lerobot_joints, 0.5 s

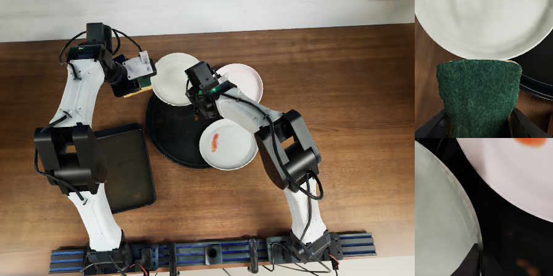R joints 31 126 91 -26 3 82, 466 20 52, 45 21 -87, -67 -56 -48, 3. L joints 0 122 108 -57 16 71, 486 204 134, 29 -28 -92, -92 -33 -19, 44. Camera -4 13 929, 36 -2 -93, -5 -100 0
{"right_j1.pos": 30.7, "right_j2.pos": 126.0, "right_j3.pos": 91.3, "right_j4.pos": -25.8, "right_j5.pos": 3.4, "right_j6.pos": 82.0, "right_grip.pos": 3, "left_j1.pos": -0.5, "left_j2.pos": 121.9, "left_j3.pos": 107.6, "left_j4.pos": -57.3, "left_j5.pos": 16.4, "left_j6.pos": 71.3, "left_grip.pos": 47}

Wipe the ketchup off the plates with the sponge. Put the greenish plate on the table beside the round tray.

{"right_j1.pos": 30.6, "right_j2.pos": 123.4, "right_j3.pos": 94.7, "right_j4.pos": -28.3, "right_j5.pos": 3.6, "right_j6.pos": 82.0, "right_grip.pos": 0, "left_j1.pos": -0.4, "left_j2.pos": 120.2, "left_j3.pos": 107.3, "left_j4.pos": -57.6, "left_j5.pos": 18.2, "left_j6.pos": 71.6, "left_grip.pos": 0}
